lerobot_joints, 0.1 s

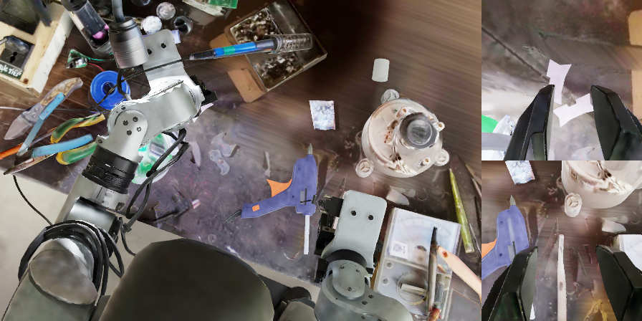R joints -23 -52 43 -38 82 27 -60, 232 -114 89, 66 8 -75, 12 -99 0, 44. L joints -34 16 2 10 -85 40 74, 315 162 29, 36 9 -93, 66 -73 18, 28. Camera 111 -7 1017, 14 6 -99, 39 -92 0
{"right_j1.pos": -23.3, "right_j2.pos": -52.3, "right_j3.pos": 42.6, "right_j4.pos": -38.2, "right_j5.pos": 82.3, "right_j6.pos": 27.4, "right_j7.pos": -60.2, "right_grip.pos": 54, "left_j1.pos": -34.4, "left_j2.pos": 16.2, "left_j3.pos": 2.3, "left_j4.pos": 9.8, "left_j5.pos": -85.4, "left_j6.pos": 39.5, "left_j7.pos": 74.4, "left_grip.pos": 35}

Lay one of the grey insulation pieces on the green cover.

{"right_j1.pos": -23.3, "right_j2.pos": -52.3, "right_j3.pos": 42.6, "right_j4.pos": -38.2, "right_j5.pos": 82.3, "right_j6.pos": 27.4, "right_j7.pos": -60.2, "right_grip.pos": 54, "left_j1.pos": -36.8, "left_j2.pos": 17.5, "left_j3.pos": 1.0, "left_j4.pos": 11.6, "left_j5.pos": -86.5, "left_j6.pos": 43.5, "left_j7.pos": 75.7, "left_grip.pos": 35}
